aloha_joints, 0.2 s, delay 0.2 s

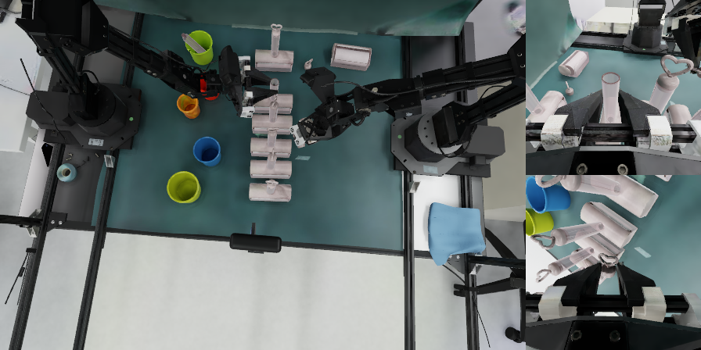R joints 8 -10 36 5 37 66, -64 -94 139, -13 45 -88, 45 -77 -46, 20. L joints 9 13 46 0 -49 0, 77 -14 127, 16 -97 -19, -99 -16 1, 17. Camera -315 -9 901, 20 1 -98, 8 -100 1
[0.164, 0.224, 0.808, -0.005, -0.848, 0.000, 0.26, 0.147, -0.169, 0.621, 0.084, 0.640, 1.150, 0.30]

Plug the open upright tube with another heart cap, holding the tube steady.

[0.164, 0.224, 0.808, -0.005, -0.849, 0.000, 0.00, 0.043, -0.258, 0.643, 0.037, 0.596, 0.795, 0.00]
